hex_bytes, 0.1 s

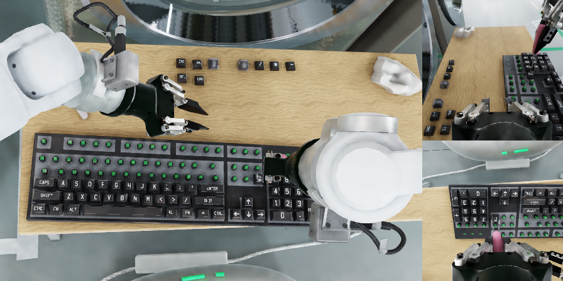R 247 751 207, 0 96 27, -100 0 -1, 14. L 145 797 290, 79 62 4, 5 1 -100, 23. Camera 1235, 19 94 30, 98 -19 0

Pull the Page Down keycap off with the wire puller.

800800800800800800FFF7FB92D8387F17F080BC38
